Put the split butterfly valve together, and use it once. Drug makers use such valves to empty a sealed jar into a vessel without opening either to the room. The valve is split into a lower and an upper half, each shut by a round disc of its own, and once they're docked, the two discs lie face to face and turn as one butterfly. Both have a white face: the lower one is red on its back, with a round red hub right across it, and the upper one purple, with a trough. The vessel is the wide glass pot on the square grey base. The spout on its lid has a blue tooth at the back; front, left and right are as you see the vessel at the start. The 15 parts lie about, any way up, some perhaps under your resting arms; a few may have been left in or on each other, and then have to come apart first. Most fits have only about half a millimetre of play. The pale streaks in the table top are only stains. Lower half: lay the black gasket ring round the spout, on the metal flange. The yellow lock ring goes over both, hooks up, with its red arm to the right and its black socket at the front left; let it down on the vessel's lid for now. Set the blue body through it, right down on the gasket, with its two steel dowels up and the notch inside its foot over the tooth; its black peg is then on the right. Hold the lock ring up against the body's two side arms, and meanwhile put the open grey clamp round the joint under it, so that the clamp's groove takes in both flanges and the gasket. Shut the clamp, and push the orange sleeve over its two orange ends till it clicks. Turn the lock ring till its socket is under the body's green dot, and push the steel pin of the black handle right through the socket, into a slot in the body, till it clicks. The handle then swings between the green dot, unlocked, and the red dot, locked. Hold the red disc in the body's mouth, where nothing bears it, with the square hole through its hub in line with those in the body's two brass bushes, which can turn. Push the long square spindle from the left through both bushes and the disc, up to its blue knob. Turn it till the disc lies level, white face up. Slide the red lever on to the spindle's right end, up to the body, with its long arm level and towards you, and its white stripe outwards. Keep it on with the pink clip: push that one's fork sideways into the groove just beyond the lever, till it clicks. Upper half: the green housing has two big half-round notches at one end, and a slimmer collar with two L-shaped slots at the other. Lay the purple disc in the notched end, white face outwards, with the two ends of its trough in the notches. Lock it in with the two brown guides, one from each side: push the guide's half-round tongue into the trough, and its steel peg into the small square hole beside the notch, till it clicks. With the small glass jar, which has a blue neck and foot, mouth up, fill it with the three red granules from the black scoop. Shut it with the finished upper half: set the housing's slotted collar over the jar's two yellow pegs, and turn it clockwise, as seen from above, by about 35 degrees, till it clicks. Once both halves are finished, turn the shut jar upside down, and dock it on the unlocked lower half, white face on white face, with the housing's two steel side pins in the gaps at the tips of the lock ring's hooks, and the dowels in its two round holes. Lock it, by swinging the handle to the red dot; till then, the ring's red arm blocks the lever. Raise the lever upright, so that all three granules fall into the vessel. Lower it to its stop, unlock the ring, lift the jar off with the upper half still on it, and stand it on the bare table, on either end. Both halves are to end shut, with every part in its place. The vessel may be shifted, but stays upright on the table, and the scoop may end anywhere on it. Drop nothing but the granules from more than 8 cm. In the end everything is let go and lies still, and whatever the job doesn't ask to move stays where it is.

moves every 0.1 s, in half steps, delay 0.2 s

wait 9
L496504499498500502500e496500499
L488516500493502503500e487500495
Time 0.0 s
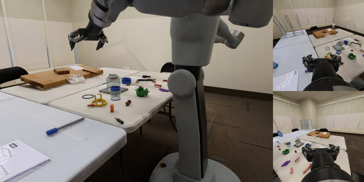C517 R578512654404528502503503600102e670503567 L445511433451558565581503559102e569479363

L477532504484506507500e471500490
L464544505478508510500e458500488
L453552509471512515500e446498485
L444556514466516520500e434496485
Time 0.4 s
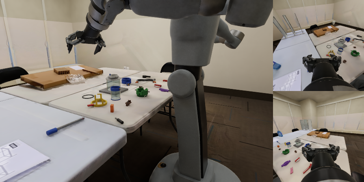C517 R578512654404528502503503600102e670503567 L441516432450562561582511556102e565478362

L441556521463520523500e427496486
L437552529460524527500e421494489
L433546540459528531500e414490491
L435538552461534535500e409488496
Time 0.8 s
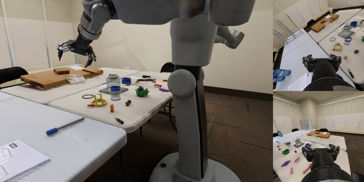C517 R578512654404528502503503600102e670503567 L429527435446568549584538539102e552477359

L441528564460538537500e408486500
L449522576462540537500e407484504
L458514590464544538500e408480511
L471512594466546536500e414480514
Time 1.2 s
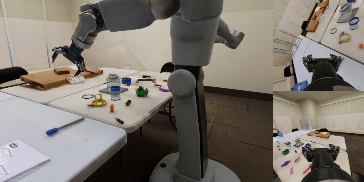C517 R578512654404528502503503600102e670503567 L415534446439567543574567503102e533475358

L485508597471546535500e421478517
L496508595473546531500e429478519
L507510589478544528500e437480520
L513510578481538525500e448482518
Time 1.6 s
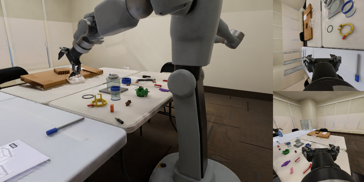C517 R578512654404528502503503600102e670503567 L409535466437560549548580464102e516470361

L518512563484530519500e456484516
L515506548489524512500e469488512
L511506529495514507500e482492507
L502502511499504504500e493498503
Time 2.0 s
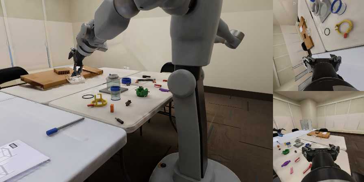C517 R578512654404528502503503600102e670503567 L412537481440557557522580444102e506467365

hold
hold
hold
hold
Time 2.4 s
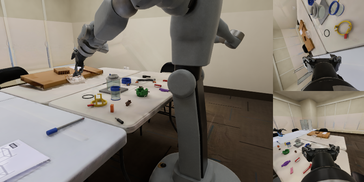C517 R578512654404528502503503600102e670503567 L413537484441556559518579442102e504466366

L500502502498502502500e496498501
L495506513495508503500e482492509
L491514527491516506500e464482517
L486520538488524512500e448474528
L486530550483532515500e433466540
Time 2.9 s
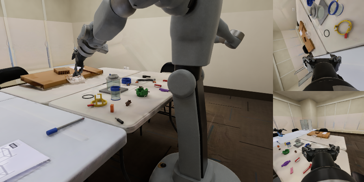C517 R578512654404528502503503600102e670503567 L413538486443556560514579440102e501465367

L490540559479538514500e422462554
L495548566477546516500e413456569
L499556567474552517500e413452583
L505568566470556517500e411454599
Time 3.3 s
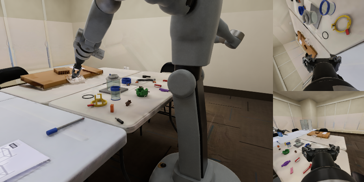C517 R578512654404528502503503600102e670503567 L412544499453558567488571430102e487458377

L514576562466560516500e415454614
L522582553462562515500e422456627
L524582543461564513500e432458638
L524582533459564512500e445464648
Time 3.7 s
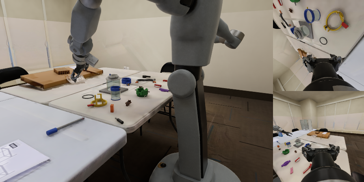C517 R578512654404528502503503600102e670503567 L416557514476568569449551431102e470448398

L517576520457562512500e458470653
L514568513457560510500e472476653
L503554507457556512500e487482650
L495542503457550512500e500486645
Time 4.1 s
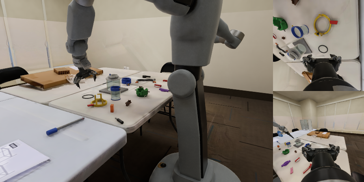C517 R578512654404528502503503600102e670503567 L424573521499586552417528452102e459441428

L489526506459546512500e510492636
L482514509461540513500e519496624
L479504512467534512500e524500609
L481498515471528511500e525502592
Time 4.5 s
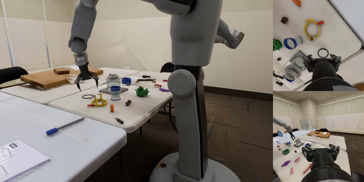C517 R578512654404528502503503600102e670503567 L425581522506597522402511481102e459438457

L483496513477520512500e523502572
L487494514484514509500e518502552
L493498505489508504500e510504531
L494500501e504504511
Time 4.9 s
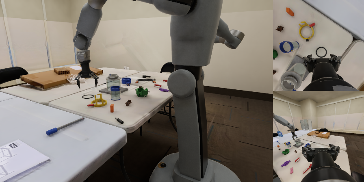C517 R578512654404528502503503600102e670503567 L422580525501600503400501498102e463438474

hold
hold
hold
hold
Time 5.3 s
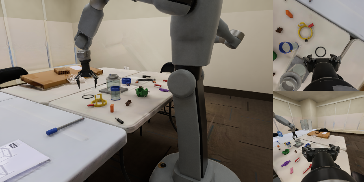C517 R578512654404528502503503600102e670503567 L421580525500600499400500500102e465438478

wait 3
L500504500
L500508500
L502510500
L500510502
L499508504e492512488
L499508504e492512486
L501508506
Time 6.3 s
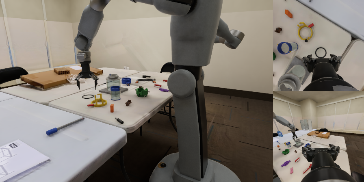C517 R578512654404528502503503600102e670503567 L421582524500600499400500501102e464440478

L499508504
L499508504
L499508504
L499508506
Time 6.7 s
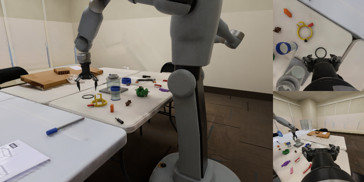C517 R578512654404528502503503600102e670503567 L421584524500600499400500500102e463442476

L499508506
L501508506
L501508506
L500508508e494510491
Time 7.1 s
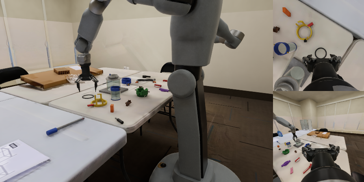C517 R578512654404528502503503600102e670503567 L421586524500600499400500500102e463443477

L498508508e494512491
L499508504
L499508504502502500500
L499508504
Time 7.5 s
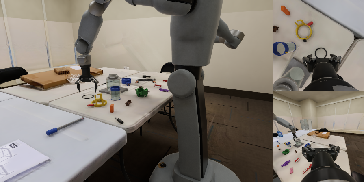C517 R578512654404528502503503600102e670503567 L421588525500600499400500501102e462446476

L499510504
L499508504
L499508504
L499508506
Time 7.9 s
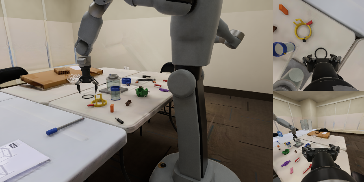C517 R578512654404528502503503600102e670503567 L421590524500600499400500501102e462447476

L499508506
L499508506
L499508506
L501506506
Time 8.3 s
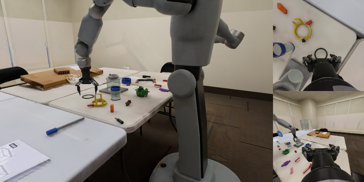C517 R578512654404528502503503600102e670503567 L421592524500600499400500501102e462448476

L500504508
L500504508
L501506506
L499506506
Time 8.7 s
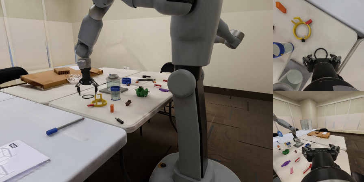C517 R578512654404528502503503600102e670503567 L421593524500600499400500501102e462450477

L499506506
L501504506
L500500500
hold
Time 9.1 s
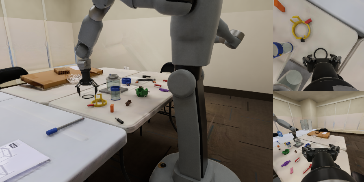C517 R578512654404528502503503600102e670503567 L420594525500600499400500501102e462451477

L502498500
L502496500
hold
L500492502
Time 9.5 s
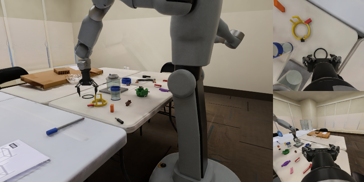C517 R578512654404528502503503600102e670503567 L421594525500600499400500501102e462450477

L500484502
L500488502500500500460
L500494502500500500460
L500498502500500500460
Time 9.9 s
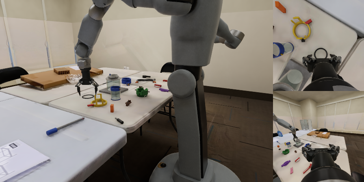C517 R578512654404528502503503600102e670503567 L421592525500600499400500501098e462449476

L500500502500500500460
L500500502500500500460
L500500500500500500460
hold
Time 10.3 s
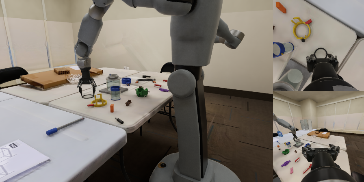C517 R578512654404528502503503600102e670503567 L421592525500600499400500501077e462448476

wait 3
L500470500
L500440500
L497406504
L502392500
L502386500
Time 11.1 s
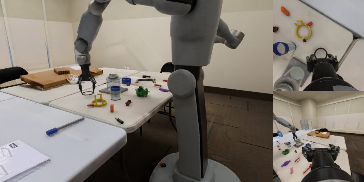C517 R578512654404528502503503600102e670503567 L421584525500600499400500501077e463442475

L502386500
L502388500
L500388500
L500388500e538426493
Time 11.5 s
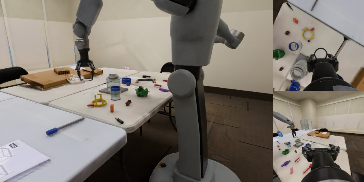C517 R578512654404528502503503600102e670503567 L421561525500600499400500501077e466426471

L500386500e543430498
L498432502
L496480499
L503504496
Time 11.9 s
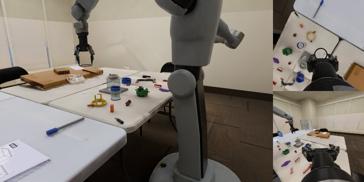C517 R578512654404528502503503600102e670503567 L421539525500600500400500501077e473413469

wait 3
L504504503500502500490e500502502
L510510510500510500490e497506504
L520520522500522500490e493514507
L536528536500532498490e490520508
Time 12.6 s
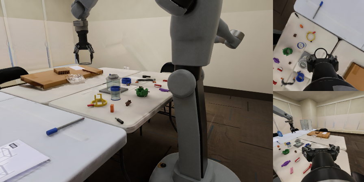C517 R578512654404528502503503600102e670503567 L421538525500600499400500503077e473412469

L546536544498542498490e488526512
L556540550501548496490e487530514
L565540555501554496490e485532513
L568540556501558496490e485536513
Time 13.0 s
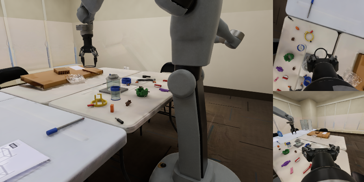C517 R578512654404528502503503600102e670503567 L427545531499600498404500528077e471416471

L574538559503560494490e485538513
L573536553503560496490e485538513
L574530551503560496490e487540514
L572526549503558496490e487540514
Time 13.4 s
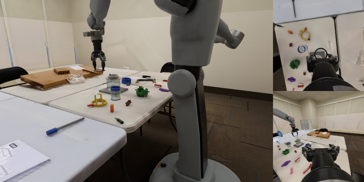C517 R578512654404528502503503600102e670503567 L440553541500600498425501566077e469424474

L565522545502554498490e489538512
L557516540502550498490e490536510
L548512534502542498490e492530509
L535508527502532500490e495524507
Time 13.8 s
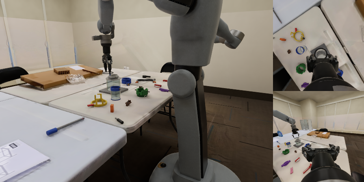C517 R578512654404528502503503600102e670503567 L452558550500600499458501591077e466431476

L526506521502524500490e495518505
L520502514502516500490e498512502
L509500506500506500490e498504500
L506498503
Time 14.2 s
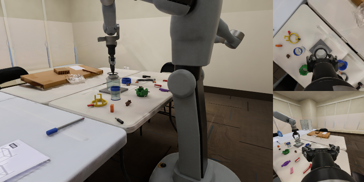C517 R578512654404528502503503600102e670503567 L458560555499600500478500598077e465436477

hold
L499498504
hold
hold
